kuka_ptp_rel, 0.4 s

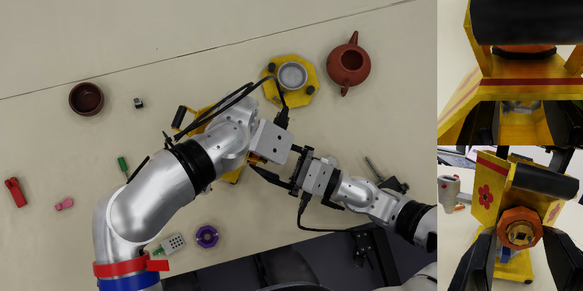R joints -25 -63 62 0 36 -42 4, 265 -66 95, 56 83 1, 80 -55 25, 38. L joints -111 18 -97 21 -28 32 -72, 294 -23 100, 0 0 -100, -83 55 0, 33. Camera 139 34 833, 21 -5 -98, -22 -97 0

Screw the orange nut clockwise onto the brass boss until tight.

R: PTP_REL {A1 -0.08, A2 0.04, A3 0.00, A4 -0.24, A5 0.37, A6 0.30, A7 0.63}
R: GRIP(53.1)
L: GRIP(0.0)
